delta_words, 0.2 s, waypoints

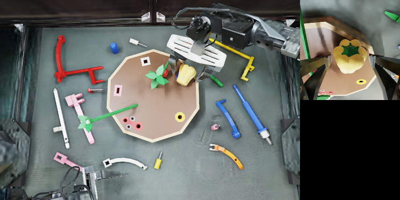R 97 645 219, -11 97 -23, 92 0 -40, 63. L -64 633 -96, 94 30 18, -22 12 97, 63. Camera 718, -1 98 22, 100 1 0

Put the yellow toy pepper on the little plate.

R up 5 away 1 tipaway 1 ccw 1 close 63 L right 0 tipaway 0
